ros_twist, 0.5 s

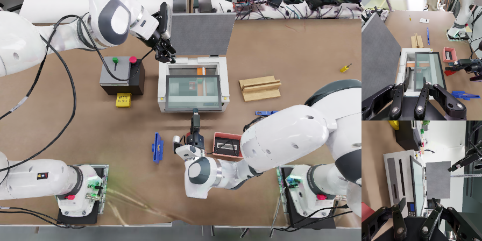R 279 -11 167, 99 -2 -17, 17 -6 98, 75. L 470 81 319, -1 -52 -85, -100 2 0, 41. Camera -14 35 938, 32 2 -95, 0 -100 -2

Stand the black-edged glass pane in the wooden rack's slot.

right_twist: {linear: {x: 0.001, y: -0.001, z: 0.000}, angular: {x: 0.00, y: 0.00, z: 0.00}}
right_gripper: {position: 0.076}
left_twist: {linear: {x: -0.001, y: 0.000, z: -0.001}, angular: {x: 0.00, y: 0.00, z: 0.00}}
left_gripper: {position: 0.040}
